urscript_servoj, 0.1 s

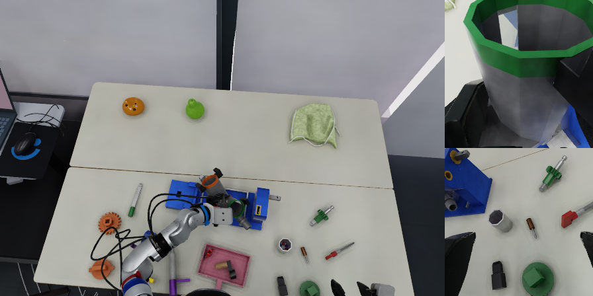R joints 37 -52 -84 -17 67 78 52, 139 -338 203, 81 25 -53, 2 -91 -40, 82. L joints -60 37 -50 6 -6 22 -33, 369 -20 85, 47 -66 -59, -82 -9 -56, 57. Camera 39 -18 1109, 47 3 -88, 6 -100 0
servoj([0.6501, -0.9157, -1.4613, -0.2942, 1.1721, 1.3673, 0.8996]) # right
rq_move(0) # right
servoj([-1.0492, 0.6373, -0.8682, 0.1023, -0.1063, 0.3832, -0.5687]) # left
rq_move(76) # left

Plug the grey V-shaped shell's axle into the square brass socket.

servoj([0.5840, -0.8983, -1.4447, -0.3162, 1.1922, 1.3865, 0.8145]) # right
servoj([-1.0632, 0.6505, -0.8526, 0.0717, -0.1209, 0.4146, -0.5880]) # left
rq_move(206) # left
